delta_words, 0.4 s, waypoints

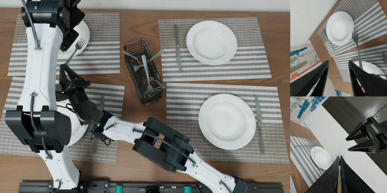R -244 719 350, -46 -22 86, 64 -75 15, 2. L -259 664 431, -33 88 35, 76 47 -45, 46. Camera 907, 2 94 34, 100 -2 0

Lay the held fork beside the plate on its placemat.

R left 13 down 15 near 5 tipaway 4 cw 3 tipright 4 close 2 L right 31 down 29 near 18 tipnear 4 ccw 4 tipleft 6 close 1
